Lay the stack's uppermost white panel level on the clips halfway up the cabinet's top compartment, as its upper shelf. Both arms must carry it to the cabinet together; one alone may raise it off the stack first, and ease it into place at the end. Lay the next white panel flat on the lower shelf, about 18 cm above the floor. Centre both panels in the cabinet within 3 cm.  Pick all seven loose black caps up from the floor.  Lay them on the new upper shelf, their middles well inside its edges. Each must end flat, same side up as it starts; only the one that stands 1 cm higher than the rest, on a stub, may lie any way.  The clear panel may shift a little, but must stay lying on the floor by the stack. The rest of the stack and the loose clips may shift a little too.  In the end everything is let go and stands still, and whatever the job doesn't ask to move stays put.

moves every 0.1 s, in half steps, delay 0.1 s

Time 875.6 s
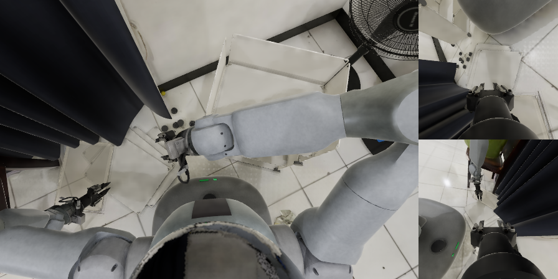C577 R457677281441581506465468588050e576564277 L376769252531579552479559422030e365620219

L439544429546494508500
L453558438547496514500
L486582465537498514500
L507606474525500517500
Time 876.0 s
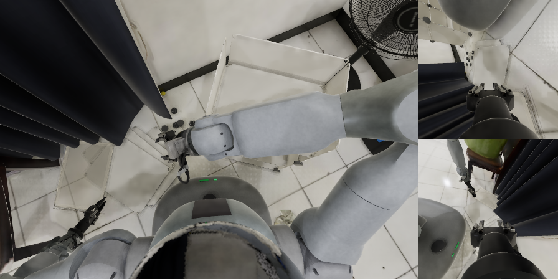C577 R457677281441581506465468588050e576564277 L370780236528560575477580445030e374647178

L506594492517500513500
L490584492506498508500
L480558497502500506500
L482540497
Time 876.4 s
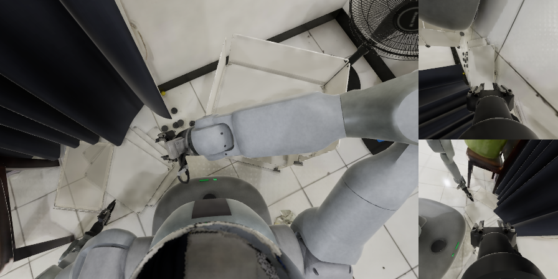C577 R457677281441581506465468588050e576564277 L374799234525553581472584454030e389674176

L482518495
L488504497
L492498498
L496498500
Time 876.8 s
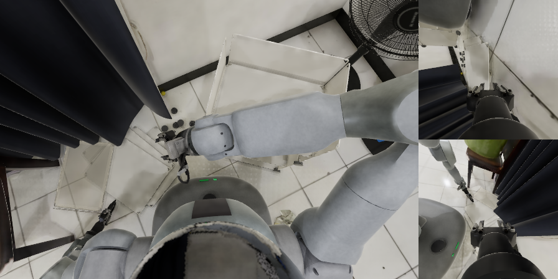C577 R457677281441581506465468588050e576564277 L372803234524553581471584454030e393681180

L496498500
L496498500
L496498500
L496498502
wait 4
L503504514
L505510530500498500500
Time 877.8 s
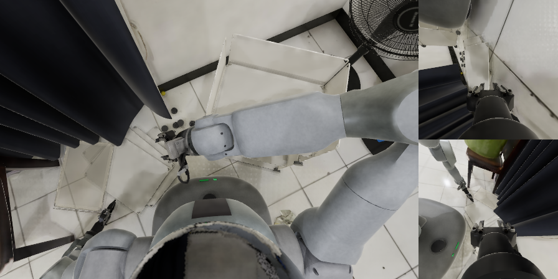C577 R457677281441581506465468588050e576564277 L372803234524553581471584454030e393681180

L508510540
L510508542
L510506538
L508504534
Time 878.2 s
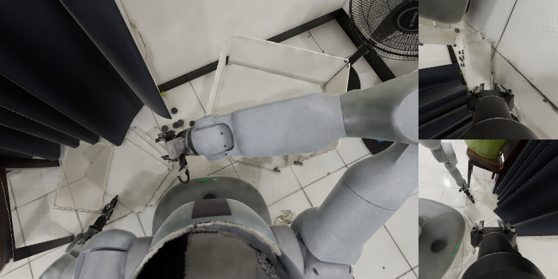C577 R457677281441581506465468588050e576564277 L373805241524554581471583453030e392681182

L503500520502498502470
L500498510502498502470
L500496506500500500481
L498500500500500500486
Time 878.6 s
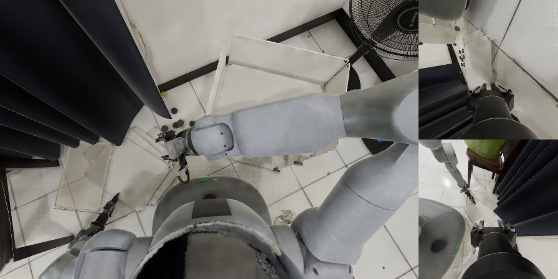C577 R457677281441581506465468588050e576564277 L374805244523553581471584454015e392681182

L498500500500500500486
L498502498500500500486
hold
hold
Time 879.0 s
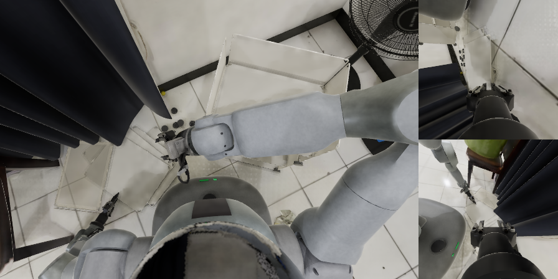C577 R457677281441581506465468588050e576564277 L374805244523553581471584454015e392681182

hold
hold
L515494511502498494490
L529486521505496488490
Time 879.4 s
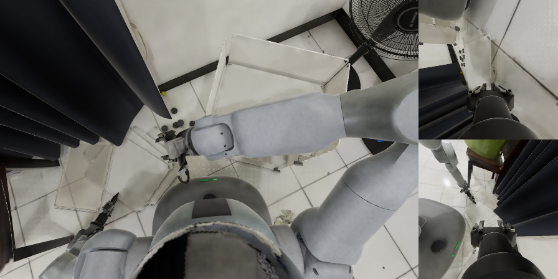C577 R457677281441581506465468588050e576564277 L374805245524553582471584454015e392682182

L544476536509494480490
L548470542511494475490
L552466546511494475490
L552466544511492477490
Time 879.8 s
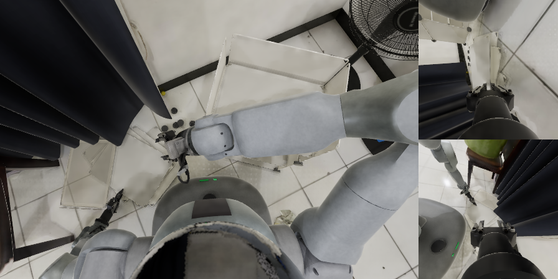C577 R457677281441581506465468588050e576564277 L383801251527545585486589458013e393681181

L554464544513492475490
L552466542513492475490
L554462546513490475491
L556456550515488473491
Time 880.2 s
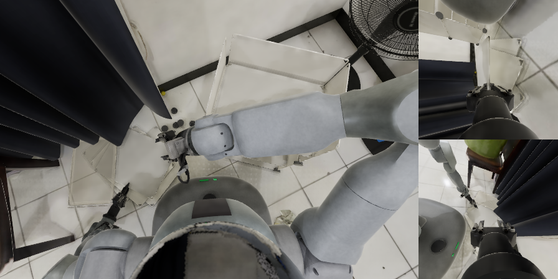C577 R457677281441581506465468588050e576564277 L393794259528533590504594465009e394682180

L564448551517486471492
L569442555517484471493
L575432561507486474494
L581424564499488478495
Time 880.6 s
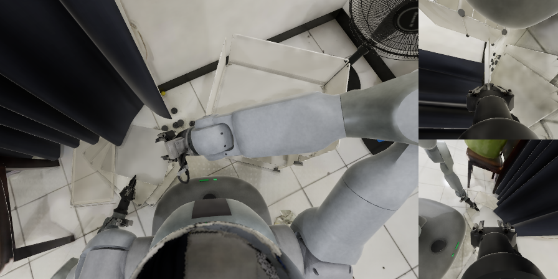C577 R457677281441581506465468588050e576564277 L405784270522519596525594475006e396681175

L585404564487492483495e473432443
L589396564479494485496e462416450
L580378552474500493496
L574372541468504499496
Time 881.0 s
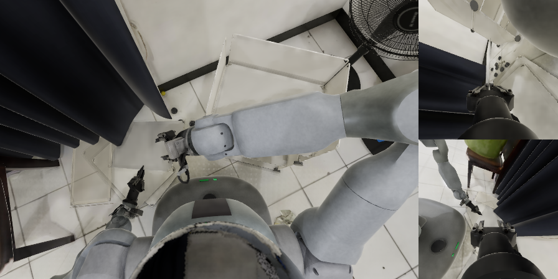C577 R457677281441581506465468588050e576564277 L418769280517532593535587464005e389667167

L555382520466506508496
L544394502469510513496e435378529
L534406492467512516496e444378545
L528406497467512516496
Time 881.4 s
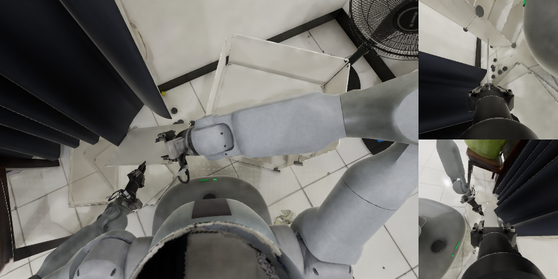C577 R457677281441581506465468588050e576564277 L425750281515558580525576440005e375642170

L520390505466512506496
L511376514468508497496
L477372517479498483496
L459374522495490468496
